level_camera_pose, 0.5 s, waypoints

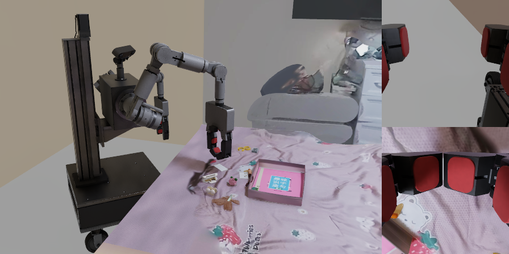R 139 800 1717, 0 100 0, -53 0 85, 1. L -212 1019 2614, 2 100 0, 38 -1 -92, 106. Base. Head -52 38. Camera 859, 0 34 94, 100 0 0
R535700679500600500447500585001 L447755904502600500538499408106 B500500500 E500500

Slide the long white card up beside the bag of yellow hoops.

R536706680500600499447501585000
